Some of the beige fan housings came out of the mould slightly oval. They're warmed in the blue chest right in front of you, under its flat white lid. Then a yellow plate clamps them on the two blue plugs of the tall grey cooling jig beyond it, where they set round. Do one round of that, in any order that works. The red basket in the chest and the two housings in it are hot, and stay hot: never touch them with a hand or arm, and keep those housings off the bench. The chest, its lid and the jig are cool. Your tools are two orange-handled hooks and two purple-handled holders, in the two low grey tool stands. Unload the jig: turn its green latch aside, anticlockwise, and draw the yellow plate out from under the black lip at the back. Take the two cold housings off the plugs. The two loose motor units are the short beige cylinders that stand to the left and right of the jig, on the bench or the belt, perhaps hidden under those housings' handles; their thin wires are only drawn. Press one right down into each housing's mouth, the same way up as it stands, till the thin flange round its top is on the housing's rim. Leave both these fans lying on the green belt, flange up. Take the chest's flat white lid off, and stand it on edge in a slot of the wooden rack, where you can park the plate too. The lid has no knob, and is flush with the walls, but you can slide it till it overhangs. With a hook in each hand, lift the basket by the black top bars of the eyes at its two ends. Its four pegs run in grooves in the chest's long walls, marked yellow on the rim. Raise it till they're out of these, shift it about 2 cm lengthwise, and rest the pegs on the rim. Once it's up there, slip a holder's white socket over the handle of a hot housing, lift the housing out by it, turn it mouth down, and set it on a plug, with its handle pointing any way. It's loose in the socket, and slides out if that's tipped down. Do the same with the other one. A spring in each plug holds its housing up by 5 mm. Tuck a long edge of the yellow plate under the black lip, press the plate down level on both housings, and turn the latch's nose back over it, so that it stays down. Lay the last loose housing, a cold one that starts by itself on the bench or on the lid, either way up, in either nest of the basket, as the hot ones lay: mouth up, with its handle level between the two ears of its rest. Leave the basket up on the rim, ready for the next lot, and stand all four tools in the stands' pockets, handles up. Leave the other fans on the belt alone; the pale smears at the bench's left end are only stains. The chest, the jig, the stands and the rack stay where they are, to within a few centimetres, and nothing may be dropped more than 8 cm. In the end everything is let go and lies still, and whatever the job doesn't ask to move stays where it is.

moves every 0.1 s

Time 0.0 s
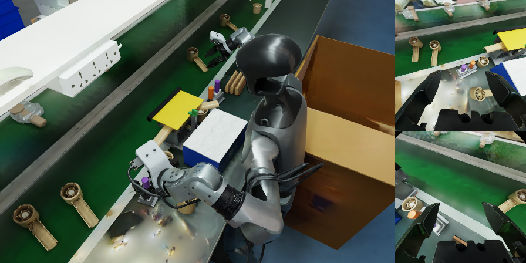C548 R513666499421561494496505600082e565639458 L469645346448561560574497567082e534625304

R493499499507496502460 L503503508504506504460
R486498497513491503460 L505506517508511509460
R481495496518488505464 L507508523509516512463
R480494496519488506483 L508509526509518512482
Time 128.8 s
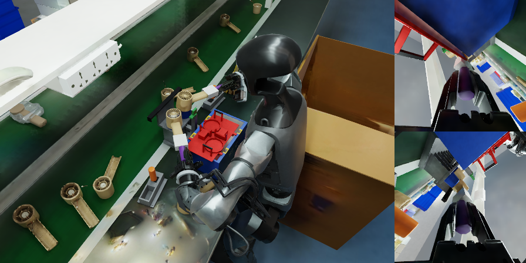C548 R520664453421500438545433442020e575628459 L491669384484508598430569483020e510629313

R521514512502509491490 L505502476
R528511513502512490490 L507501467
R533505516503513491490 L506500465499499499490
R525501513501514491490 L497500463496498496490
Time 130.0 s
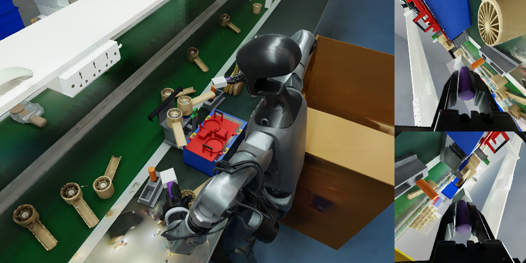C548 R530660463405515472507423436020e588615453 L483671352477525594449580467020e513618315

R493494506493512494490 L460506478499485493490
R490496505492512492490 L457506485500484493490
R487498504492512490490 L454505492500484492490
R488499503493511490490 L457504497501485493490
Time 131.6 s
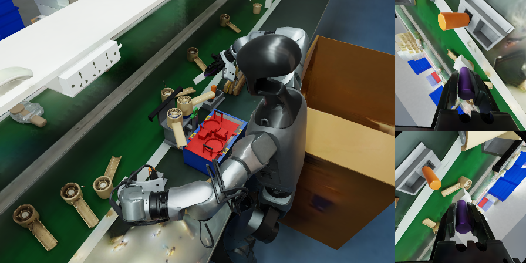C548 R511663477432574504430437468020e582615455 L451675354470575559510564423020e503629319

R503505513498507480490 L502495503481503492490e489505511
R505505511499506480490 L503492503482502494490
R507505510499506480490 L503490503482501494490
R509505508499506480490 L507494505482500492490
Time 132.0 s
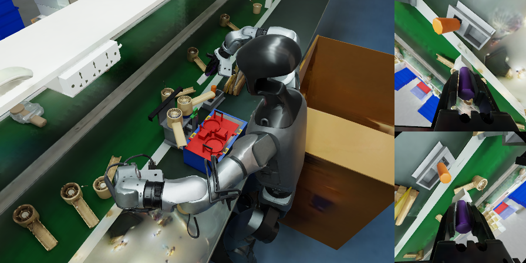C548 R513666481454588508414457474020e575617458 L452674354479590537513541409020e500630322

R509506507499506480490 L508495506482498491490
R511507505499505480490 L511495506483495489490
R513508504498505479490 L514496508485492488490
R515509501496504480490 L517497509489489488490
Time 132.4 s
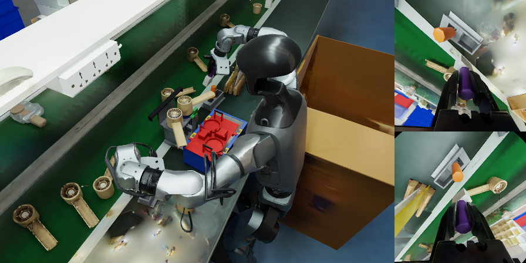C548 R516669483478597509404481479020e568619459 L456674355489598515523517404020e498629325

R514508498495503483490 L518499510493488489490
R512507497495502487490 L515498510496490491490
R509505495495500491490 L510497507498492493490
R506503493495499494490 L507497506499494495490
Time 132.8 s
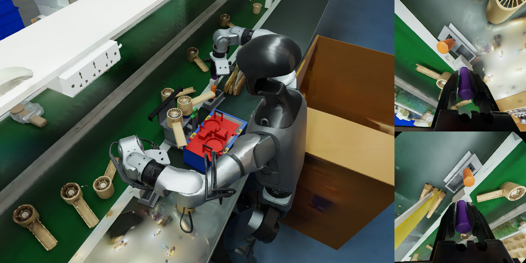C548 R521671482494600504402495482020e564621459 L461675356498600506536506407020e498629325

R505502492495499496490 L506497507499496495490
R504503492495499496490 L506497507499496495490
R505504493495499496490 L506497507499496495490e498493504
R505504493495498496490 L506498507499496495490e498491504
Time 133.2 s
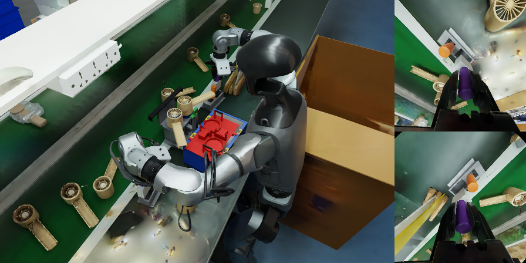C548 R523673480499600500402499482020e563621459 L463674357503600502541501409020e497628326

R503502494496499497490 L505499505500498496490
R501501496497499498490 L504501502500499497490
R500500497 L501498505
R499500498 L500496505
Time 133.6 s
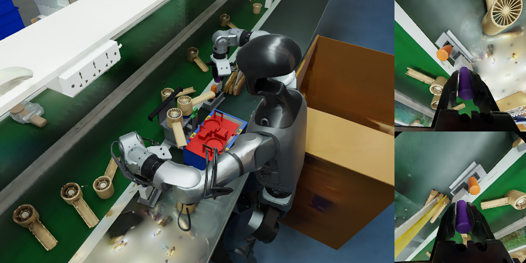C548 R523673479501600497402500482020e562622459 L464676357506600500542497410020e497627326

R499500498 L499495505
R499500498 L499495506
L499496504
L499498503
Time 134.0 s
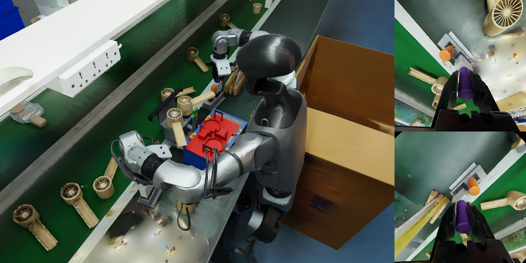C548 R523673479501600496402501481020e562622459 L464675358506600502542499409020e497627326

L499498502
hold
hold
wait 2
R487491502503501507490 L501503501
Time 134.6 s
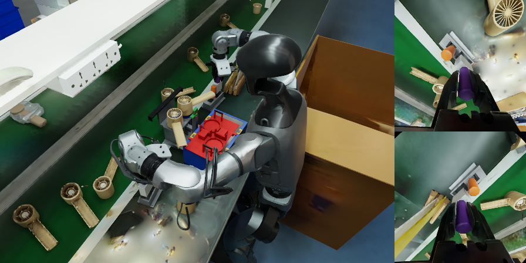C548 R523673479500600496402500481020e562622459 L464675358506600502542500409020e497627327

R474483504506503513490 L503505501
R476485504506503512490 L503505500499499500490
R479482497503502510490 L501507498
R478478490502501510490 L500508497
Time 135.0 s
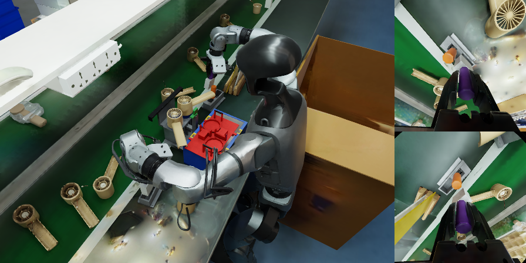C548 R515667479487599501402488483020e562620458 L464676359506600503542500409020e497627326

R474472484501501512490 L500509497
R481481487500501508490 L500507497
R485481483498500507490 L500509498e500495501
R486478477498499508490 L500512498e500496501
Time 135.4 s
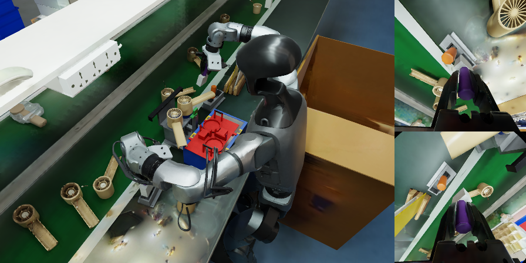C548 R508660473477597501404478483020e563617458 L464677359505600503542501409020e497627327

R484473471497498510490 L501515496
R488481479498499507490 L503514496
R489482477498499506490 L503518497
R489480473498499506490e502488497 L504522497
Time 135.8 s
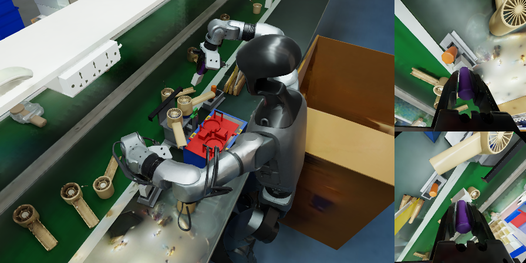C548 R504652465469595499407469482020e564615457 L463677359503600504542503410020e497626327

R487476466497498507490e501487496 L504526496
R493487477497499504490 L504525496498500498490
R500500500500500500490 L500500500500500500490
R500500500500500500490 L500500500500500500490
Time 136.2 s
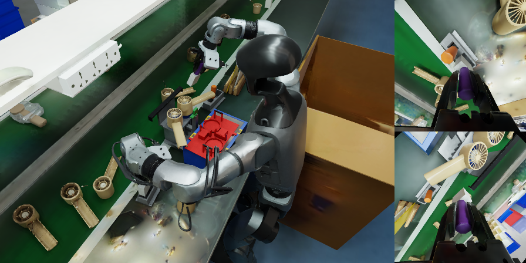C548 R502648458465594496408465481020e565612456 L462678360502600506543504410020e497626327

L504498499498501498490
R500499498 L503499498
L502499499
hold
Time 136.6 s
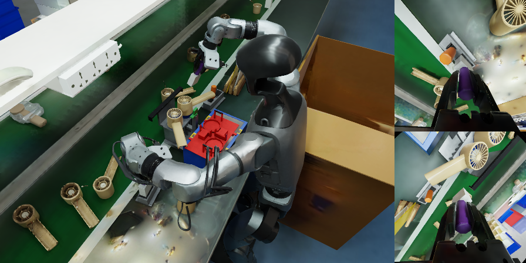C548 R502648458466594496408466481020e565612456 L463677360503600504542502409020e497626327

R499498500
R499498500
R499499500
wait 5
R494495489499500502490 L500497499500501500490
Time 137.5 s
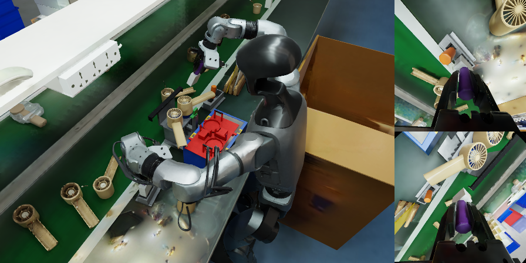C548 R502648458465594496408465481020e565612456 L463677359503600504542502409020e497626327

R487489476498499503490 L501495498500503500490
R483486467498499504490 L501496498
R483486463498499503490 L500498499
R486488466
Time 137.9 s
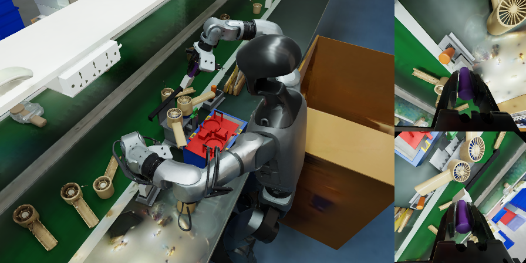C548 R496643447461592494410460480020e560609455 L464676359504600504540502408020e497626326

R487493464
R489497463499501498490
R492500471499501497490
R494502478499501497490 L500502501
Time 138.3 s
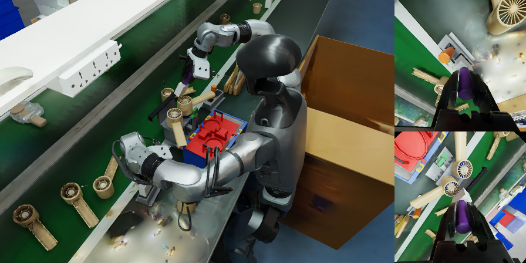C548 R492642435462592494410462480020e553607452 L463676359503600504540502408020e497625326

R495504481 L500504501e499495502
R497509486e493494494 L500505500e499494503
R499513493e498496497 L502508498
R501515499 L503512496498499497490
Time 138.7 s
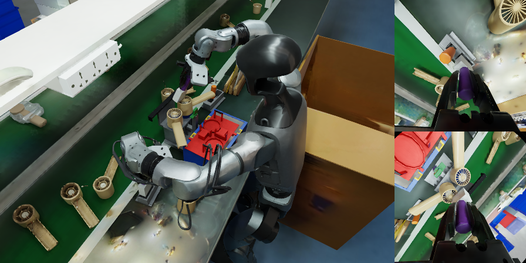C548 R490644430463593493410462480020e551606450 L463677359503600504540503408020e497624327

R501514501 L502509498
R500511501 L501508499
R500511501 L501507499
R500509501 L501506499
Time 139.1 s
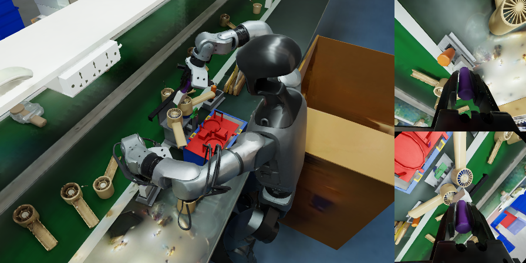C548 R491646430462592493410462481020e551606451 L463678359504600504540503408020e497624327

R500509501 L501505498
R500505501 L500504498
R500501501 L500503498
R500498501 L500503498
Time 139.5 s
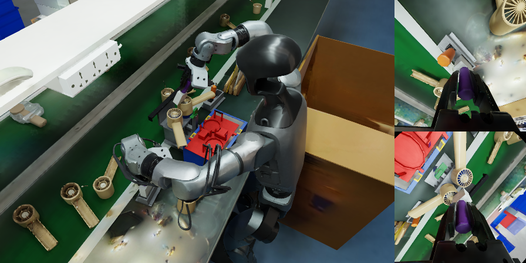C548 R491646430463592493410462481020e551606451 L463679359504600505540503409020e497625327

R500497501 L501503498
R500494500 L501503498
R500493499
R500491499
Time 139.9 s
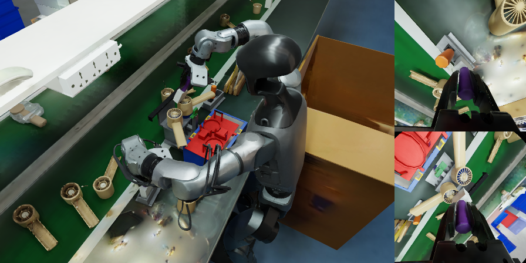C548 R491644431463593494409463481020e551606450 L464679359504600504540502408020e497625327

R500493499
R499496499
Le500495501
Le500495501
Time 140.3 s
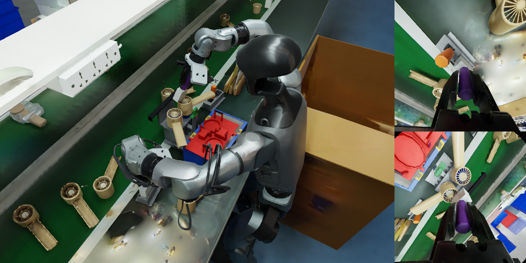C548 R491643431463593494409463481020e551605450 L463679359503600503540502408020e497624327

hold
L502501500
L500498502
L499498502
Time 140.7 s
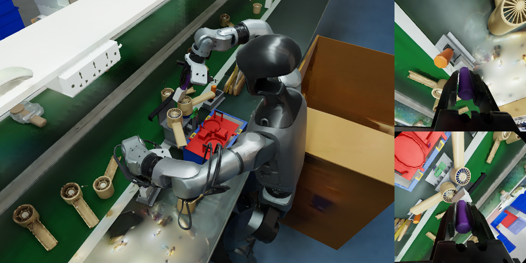C548 R490643431463593493409463481020e550605450 L464680359504600503540501409020e497624328

L499498501
hold
hold
hold
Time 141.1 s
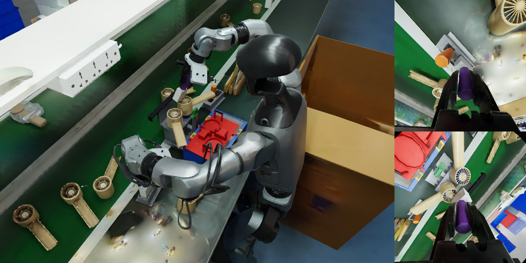C548 R490643431463593493409463481020e550605450 L464680359504600503540501408020e497624328

hold
R496502495499501500490 L500506500
R491504490 L500512500
R492506492 L500516499
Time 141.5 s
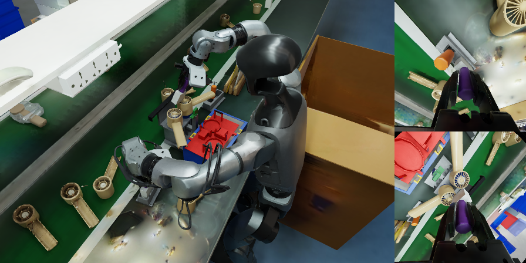C548 R489644428464593493409463480020e548605449 L464682359505600504540502409020e496624328

R496507499 L499517499
R500509502 L499511498
R501510501 L499506498
R502509501 L499502498500500501516
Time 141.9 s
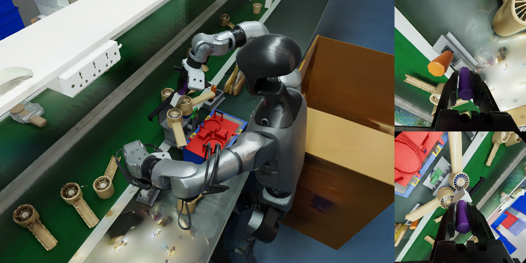C548 R488646427463593492409462481020e548606449 L464685359505600505540502408021e496625328

R502510501 L499502498500500501517
R502512500 L499501498499500500513
R502514500 L500501497
R502514500 L499486497
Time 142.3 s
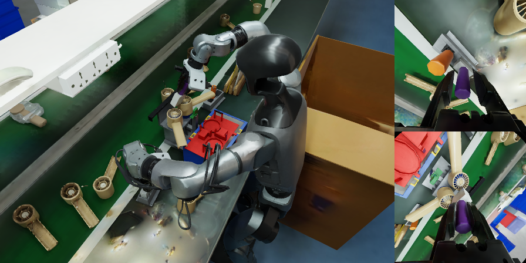C548 R489646427461592493410460482020e548606449 L464685359504600504540502408035e496625328

R502514500 L499471497
R503514501500500497490 L499472500
R503514501500500496490 L500474501
R503514501500500496490 L500473500
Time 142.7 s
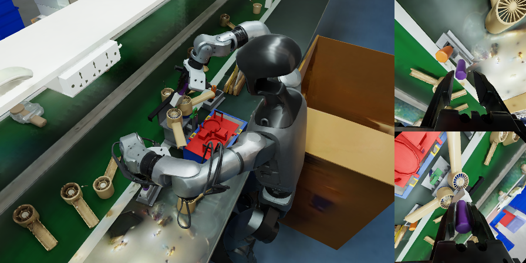C548 R488646427460592493410460482020e548606449 L463675358504600502540501408035e498622327

R503514501500500496490 L508477497505501504540
R503514501500500496490 L518486494509502507540
R503514501500500496490 L531498494506504506532
R503514501500500496490 L537505498500506503512
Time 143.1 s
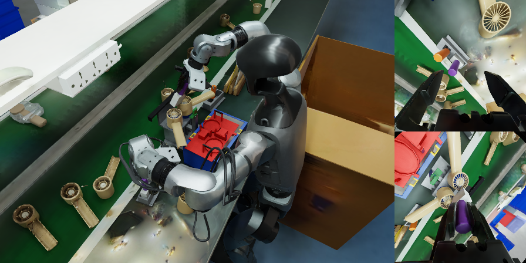C548 R488646427460592493410460482020e548606449 L470671354499600509539509408079e505621319

R503514501500500496490 L540508498497506501500
R503514501500500496490 L526506499497504501500
R503514501500500496490 L525509500496504500500
R503514501500500496490 L525511500494503498500
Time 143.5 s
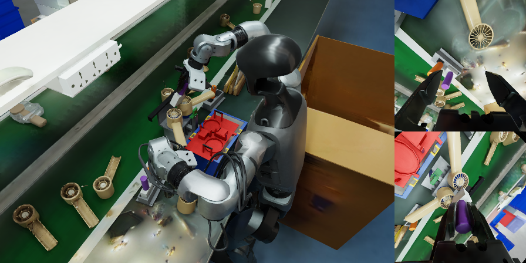C548 R488646427460592493410460482020e548606449 L480674354498600506535506406081e511621314

R503514501500500496490 L528513499494503497500
R503514501500500496490 L524512498494503498500
R503514501500500496490 L518509497495502498500
R503514501500500496490 L515506498495502498500
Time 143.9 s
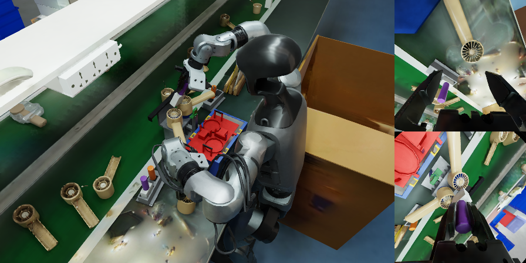C548 R488646427460592493410460482020e548606449 L488677353500600500532500405081e513621313

R503514501500500496490 L514504497495501498500
R503514501500500496490 L513503497495501498500
R503514501500500496490 L511503497495501498500
R503514501500500496490 L510503497495501498500
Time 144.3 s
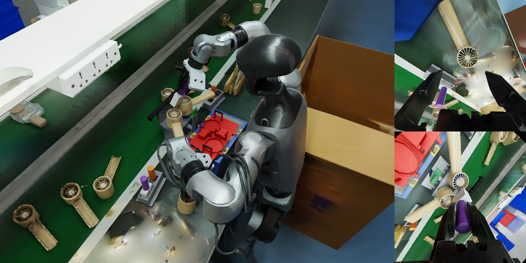C548 R488646427460592493410460482020e548606449 L492677353502600495531495405081e513621313

R503514501500500496490 L510503497495501498500
R503514501500500496490 L510502497495501498500
R503514501500500496490 L508502498496501498500
R503514501500500496490 L505502499
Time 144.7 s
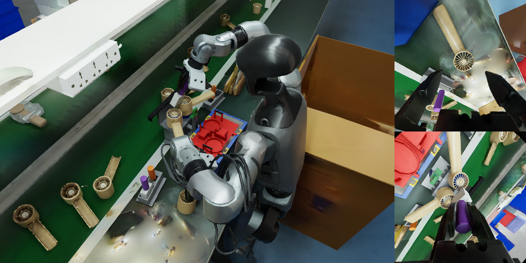C548 R489646427460592493410460482020e548606449 L494678352504600491530490405081e513621313

R503514501500500496490 L502502499
R503514501500500496490 L501501499
R503514501500500496490 L501501499
R503514501500500496490 L502501499
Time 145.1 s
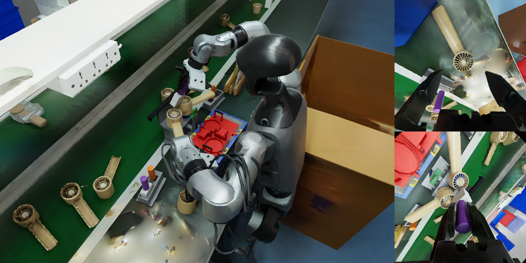C548 R489646427460592493410460482020e548606449 L495678352504599490530490405081e513621313

R503514501500500496490
R503514501500500496490
R503514501500500496490
R503514501500500496490
R503514501500500496490
R503514501500500496490
R503514501500500496490
R503514501500500496490
R501512500500500496490
R500511498500500496490
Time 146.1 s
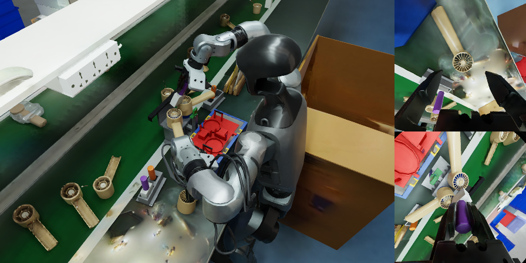C548 R488646427461592493410460482020e548606449 L495678351504599490530489405081e513621313

R500510496500500497490
R500510495500500497490
R501510496
R501510497500499497490
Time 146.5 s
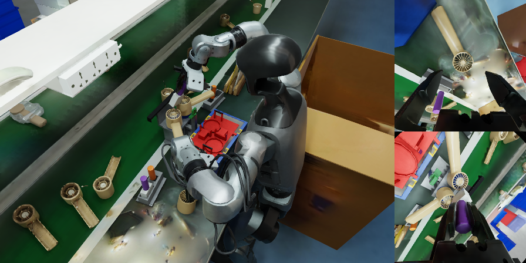C548 R488646427461592494410460484020e547606448 L495678351504599490530489405081e513621313

R502510497500498497490
R502510497500498497490
R502510497500498497490
R502510497500498497490
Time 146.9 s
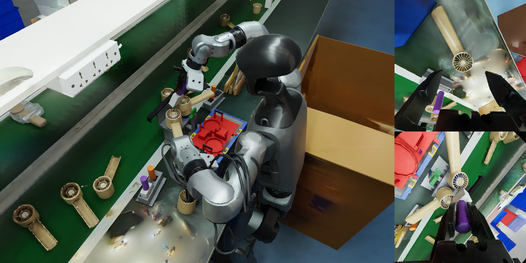C548 R487646427461592494410460484020e547606448 L495678351504599490530489405081e513621313

R502510497500498497490
R503510497500498497490
R503510497500498497490
R503510497500498497490
R503510497500498497490
R503510497500498497490
R503510497500498497490
R503507499500498497490
R504504500500498497490
R504501500500498497490
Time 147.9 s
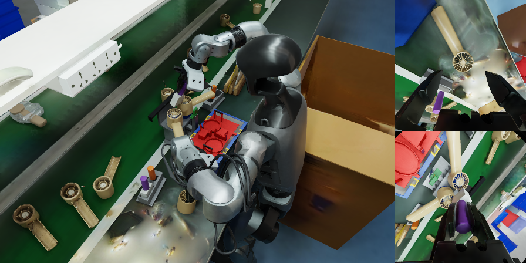C548 R488646427463593494409462483020e547606448 L495678351504599490530489405081e513621313

R502498500
R505497500
R508496501
R513497499
